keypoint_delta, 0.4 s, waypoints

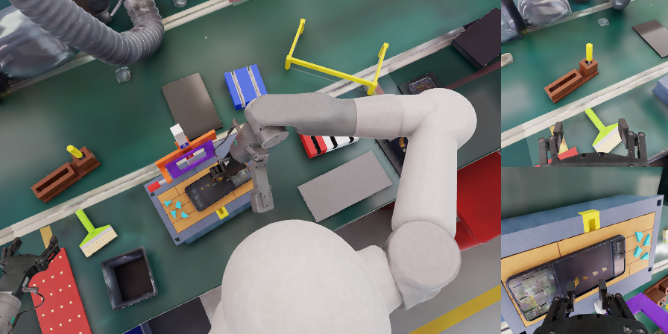R -74 915 249, -39 90 -19, -80 -44 -41, 30. L -455 822 80, -4 58 81, 100 0 5, 70. Camera 1037, 0 96 29, 100 0 0

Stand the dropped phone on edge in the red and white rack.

R502504501494497497503502502
